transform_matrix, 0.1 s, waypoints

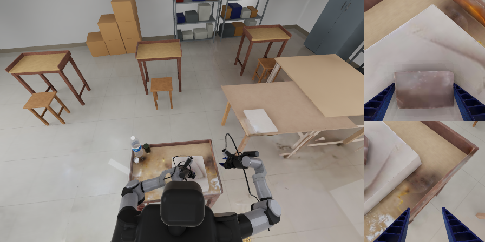R 467 -321 144, 41 52 -75, 79 -61 0, 51. L 421 -67 82, 51 -34 -79, -56 -83 -1, 90. Camera -55 -30 1303, 62 2 -78, 1 -100 -1
right matrix: 0.459 0.789 0.408 0.467 0.590 -0.615 0.524 -0.321 0.664 0.000 -0.747 0.144; gripper: 0.051
left matrix: 0.651 -0.559 0.513 0.421 -0.443 -0.829 -0.341 -0.067 0.617 -0.005 -0.787 0.082; gripper: 0.090

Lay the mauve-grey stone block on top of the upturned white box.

right matrix: 0.455 0.792 0.408 0.468 0.590 -0.611 0.528 -0.321 0.667 0.000 -0.745 0.144; gripper: 0.052
left matrix: 0.651 -0.559 0.513 0.420 -0.443 -0.829 -0.340 -0.067 0.616 -0.006 -0.788 0.080; gripper: 0.050
